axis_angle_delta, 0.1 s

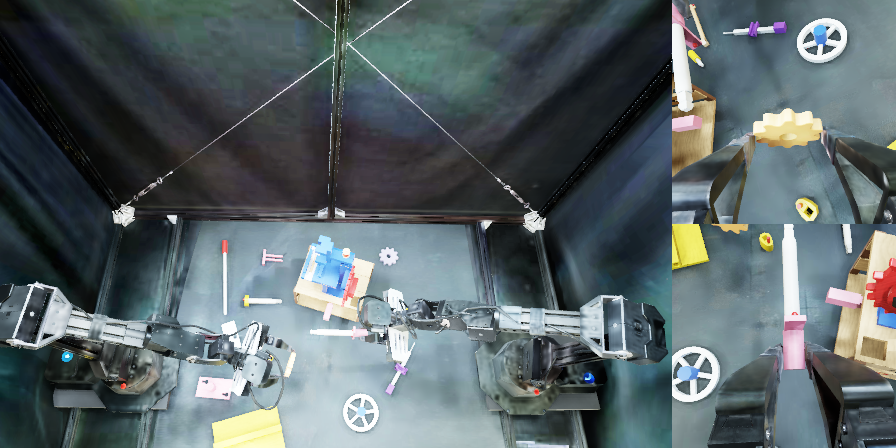R 55 -73 165, 0 71 -71, 100 -1 0, 15. L -8 99 137, -4 -79 -61, -91 28 -30, 51. Camera -214 21 1231, 45 -3 -89, 0 -100 3

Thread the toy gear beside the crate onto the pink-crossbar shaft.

right gripper: 0.0
left position: 3.7 -1.2 2.0; rotation: -0.53 0.26 0.80 14.8; gripper: 4.0
